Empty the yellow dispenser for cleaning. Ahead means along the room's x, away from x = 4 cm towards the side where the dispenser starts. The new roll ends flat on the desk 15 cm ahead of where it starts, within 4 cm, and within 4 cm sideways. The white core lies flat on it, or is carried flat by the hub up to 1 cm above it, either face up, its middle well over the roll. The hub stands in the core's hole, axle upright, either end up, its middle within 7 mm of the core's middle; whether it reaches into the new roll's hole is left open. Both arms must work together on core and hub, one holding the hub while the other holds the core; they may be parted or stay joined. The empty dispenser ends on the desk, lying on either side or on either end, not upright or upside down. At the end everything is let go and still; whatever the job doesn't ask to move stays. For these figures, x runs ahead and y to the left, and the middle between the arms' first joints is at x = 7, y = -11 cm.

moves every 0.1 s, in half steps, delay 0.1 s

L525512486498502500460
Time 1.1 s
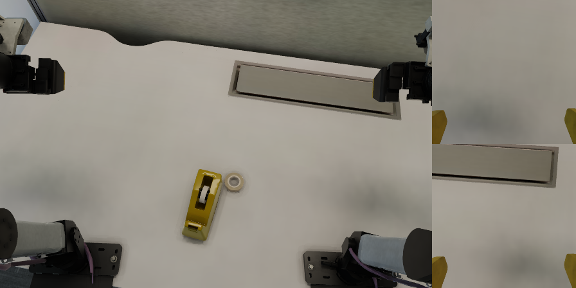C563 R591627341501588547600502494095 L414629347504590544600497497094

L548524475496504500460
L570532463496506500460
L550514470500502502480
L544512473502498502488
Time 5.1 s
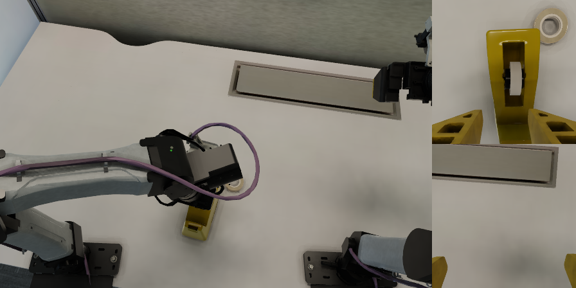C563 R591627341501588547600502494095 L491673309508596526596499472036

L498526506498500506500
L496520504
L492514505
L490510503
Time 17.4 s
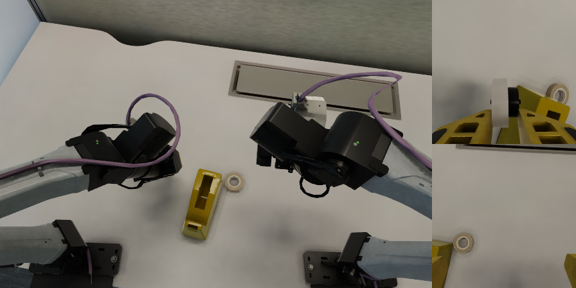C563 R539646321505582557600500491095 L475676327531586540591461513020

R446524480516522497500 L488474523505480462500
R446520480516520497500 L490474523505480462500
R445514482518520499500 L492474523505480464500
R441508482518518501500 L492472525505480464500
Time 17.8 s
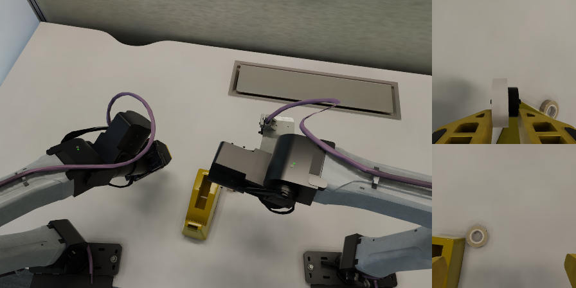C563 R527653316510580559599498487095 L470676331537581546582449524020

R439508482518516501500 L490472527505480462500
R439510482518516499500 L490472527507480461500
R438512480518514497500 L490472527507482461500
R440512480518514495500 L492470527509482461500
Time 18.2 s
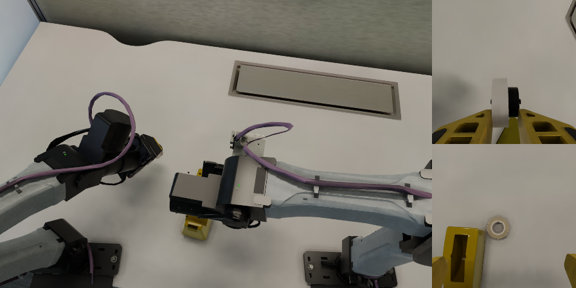C563 R514658312512578562598500482095 L465677335540575552571438535020

R442512480518512495500 L492468527509482461500
R444514480518512495500 L492466527509482461500
R447516482518510495500 L494464528509482461500
R453516483518508493500 L496464526509484463500
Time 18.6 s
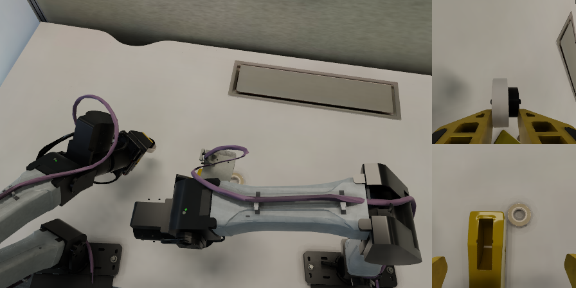C563 R501663307514575564597501478095 L460678340542569559556429542020

R471508492515506491500 L501466520510490469500
R490512499513506491500 L505464518510492473500
R502514504513504491500 L505464518510494475500
R506518504511502491500 L505466516510494477500
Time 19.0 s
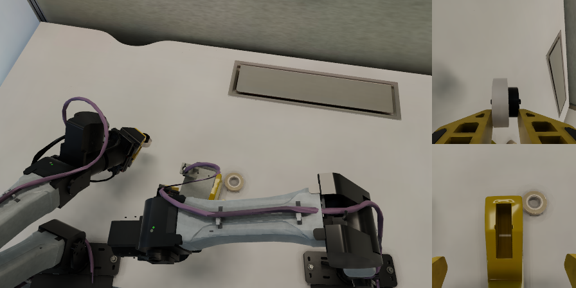C563 R494668304516574566597502474095 L457678343543564564545424546020

R504520504511500491500 L505468514511496479500
R504522502511500489500 L507470510509498481500
R504520504511500489500 L507468510509498481500
R504518504511500489500 L509468509509498483500
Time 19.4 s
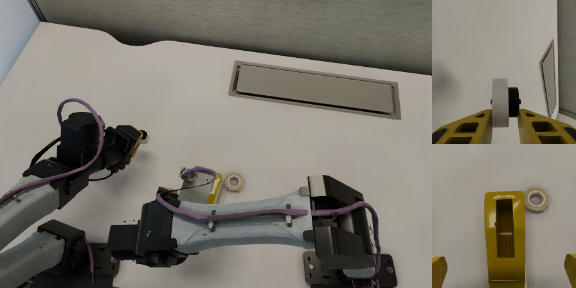C563 R493670304516573566596502473095 L455678344543561566539421547020

R506516506509498491500 L509470507509500483500
R506516506509498491500 L509470507509500483500
R508514505509498491500 L509470507509500485500
R506508506509498491500 L512470505507502487500
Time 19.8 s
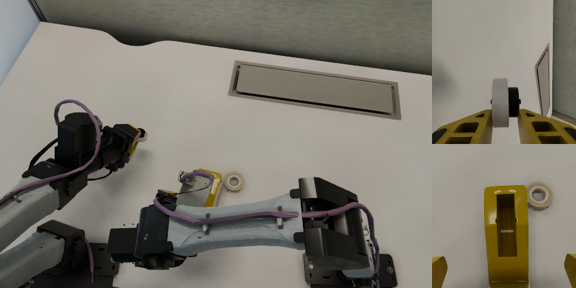C563 R492674303517573566596502473095 L454677346544558568533419548020

R508504505509498489500 L514470503507504489500
R510502505509498489500 L512472503507504491500
R512500505509498489500 L512472503507504491500
R512498505509498489500 L512472503507504491500
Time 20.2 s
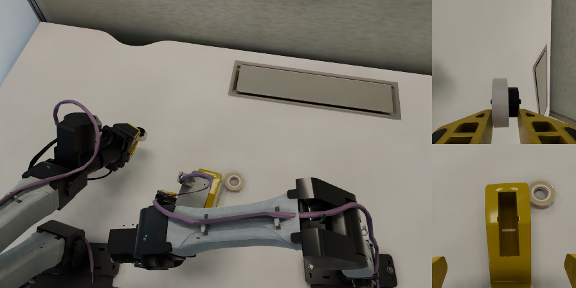C563 R491675303517573566596503473095 L454677346544558569532418548020

R512498503509498489500 L512474501505504492500
R512498503507500489500 L510478501506502494500
R512498503503500492500 L506486502
R508496503 L504490504
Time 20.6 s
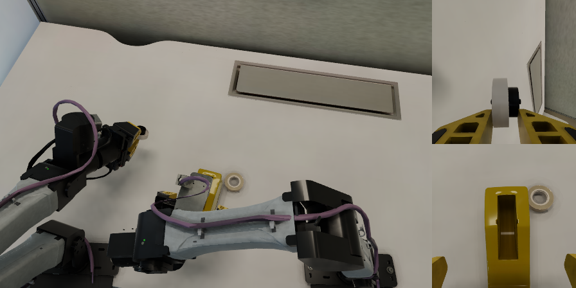C563 R492675304518570569597501474095 L455675346546555569530417546020

R504496502 L502494504
L502496502
L502496502
L502496502
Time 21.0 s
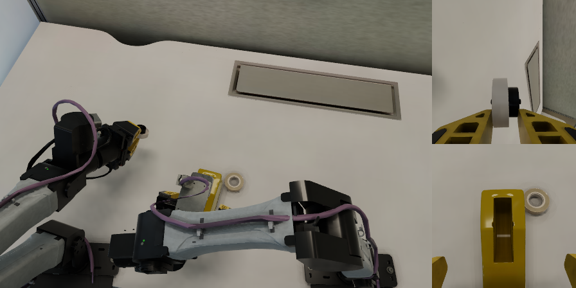C563 R493675304520569570597499474095 L455674346547554570529416545020

L500496502
L500496502
hold
hold
hold
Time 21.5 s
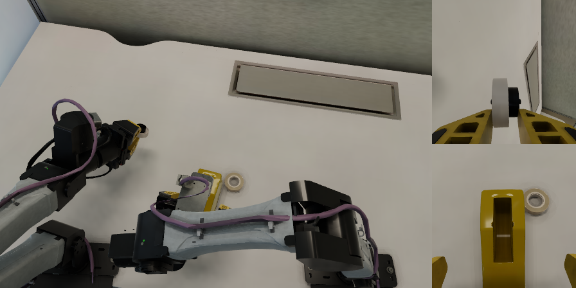C563 R493675304520569570597499474095 L455674346547553570529416545020

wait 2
R498528498
R498552500
R498570500
R494558500
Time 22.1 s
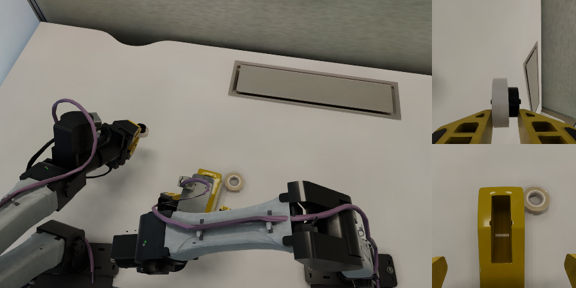C563 R494678304520569570597498474095 L455673346547553570529415545020

R488556499
R488550499
R492550501
R494548500
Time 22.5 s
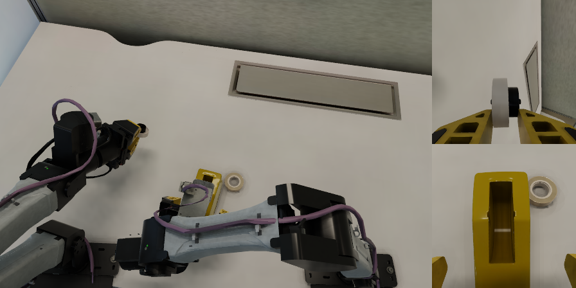C563 R493684304520569570597499474095 L455673346547553570529415545020

R494542500
R496538498
R496536498
R498536500
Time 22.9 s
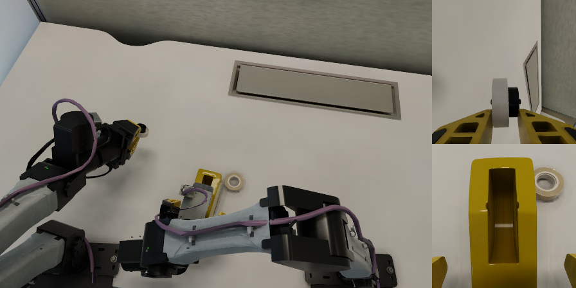C563 R493688304519569570597500474095 L455673346547553570529415545020

R498536500
R500530500
R500524498
R500520500
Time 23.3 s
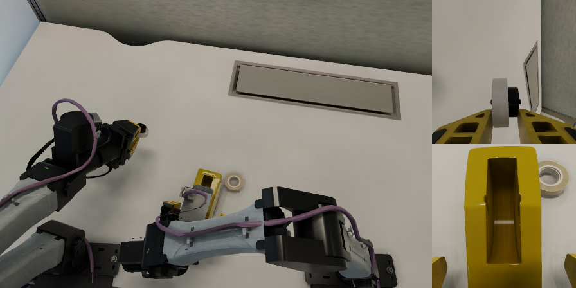C563 R493691304519569570597500474095 L455673346547553570529415545020

R500518500
R502518500
R502518498
R502514498
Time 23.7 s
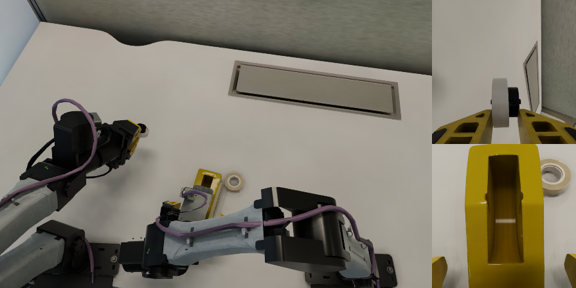C563 R493692304519569570597500474095 L455673346547553570529415545020

R500510500
hold
hold
hold
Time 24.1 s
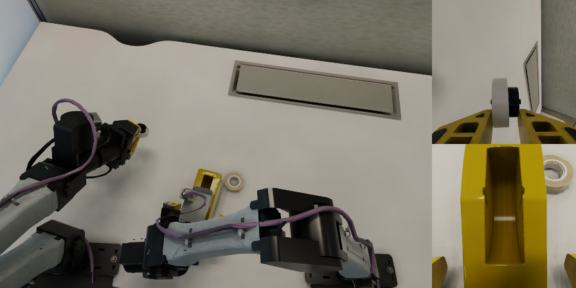C563 R493693304519569570597500474095 L455673346547553570529415545020

hold
R502500498500502500460
R502500498500502500460
R502500500500502500460
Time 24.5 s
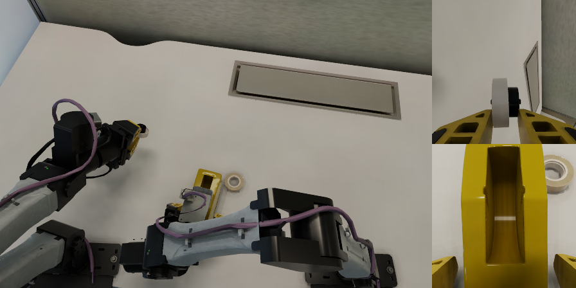C563 R492693304519569570597500474068 L455674346547554570529416545020

R502500500500502500460
R500500500500502500460
R500500500500502500460
R500498500
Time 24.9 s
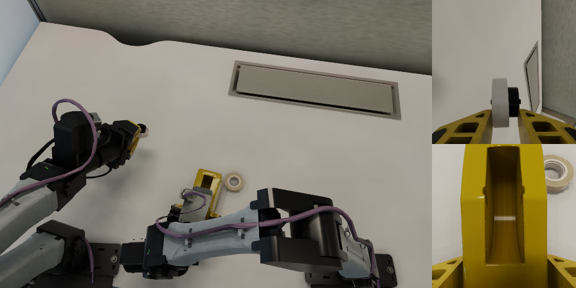C563 R493693304519569570597499474058 L455674346547554570529416545020

R500498500
hold
R500500500
R500460498486502507490
R500422498471504514490
R498406494457506519490
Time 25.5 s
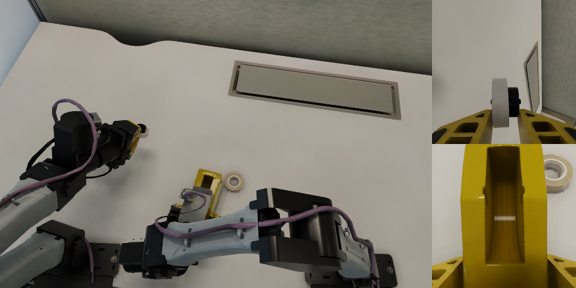C563 R492693304520570568596499473058 L455674346547554570529416545020

R499394490452506523490
R495400488454502525490
R495410486456500525490
R493422486456500527490
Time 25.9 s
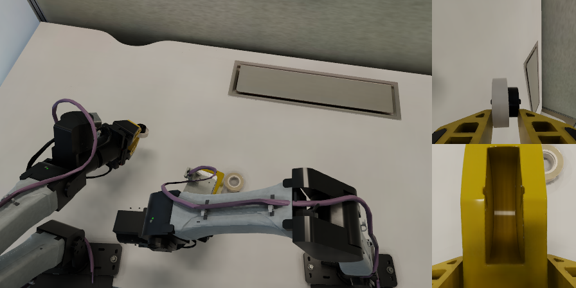C563 R492684303517587547594501465058 L455674346547554570529416545020

R493426486456500527490
R489426485456500531490
R485426485456500535490
R481426483456500537490
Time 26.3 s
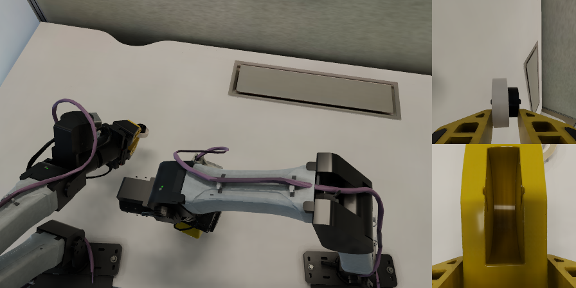C563 R492680302512596524591499459058 L455674346547554570529416545020

R479426481457500539490
R477428482457500541490
R475430480457498543490
R475430480457500543490
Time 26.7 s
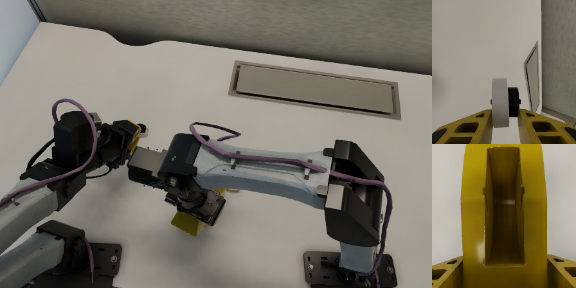C563 R492678301504600503589498454058 L455674346547554570529416545020

R472432478455500545490
R472434476455500545490
R472436476455500547490
R472440474455500549490
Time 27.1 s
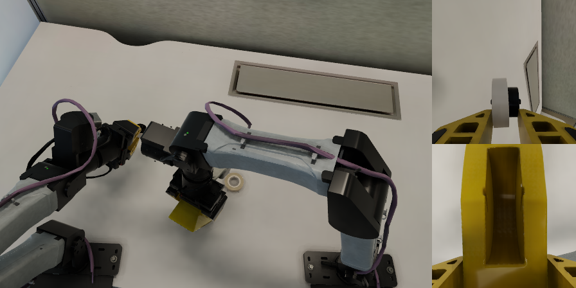C563 R491676300494598481586496449058 L455674346547554570529416545020

R472446472453500549490
R470446472453500551490
R466448466450500552490
R463450462448500554490
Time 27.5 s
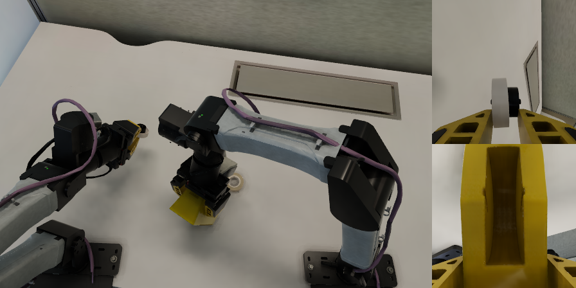C563 R492675301480590461582493443058 L455674346547554570529416545020

R461452457446500556490
R463452464459498547490
R466452476475496540490
R469452486486496535490
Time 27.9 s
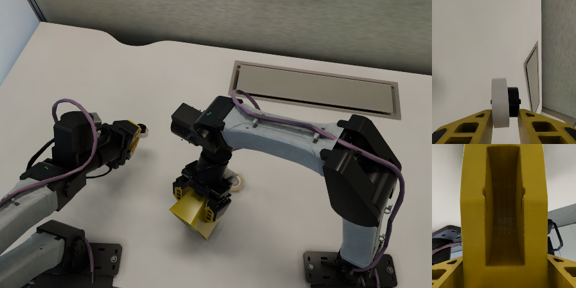C563 R490674297470577444581490442058 L455674346547554570529416545020

R471456488490496531490
R475458490492496529490
R475458490492496529490
R479462489494498525490
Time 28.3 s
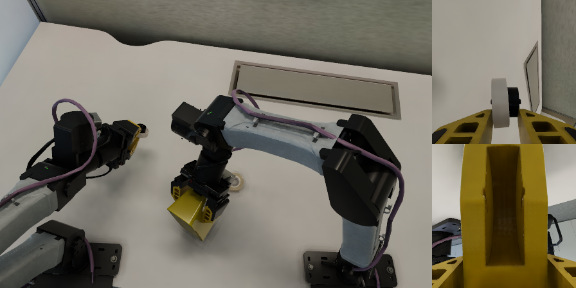C563 R489673296467575442582492443058 L455674346547554570529416545020

R483464491493498521490
R489470493495500516490
R493474492497500510490
R498480496499500508490
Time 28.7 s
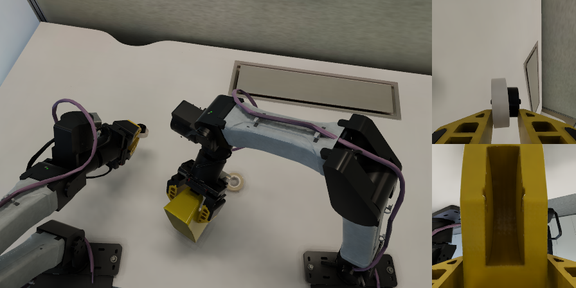C563 R487671296462570440583497444058 L455674346547554570529416545020

R500488496
hold
hold
R502504500
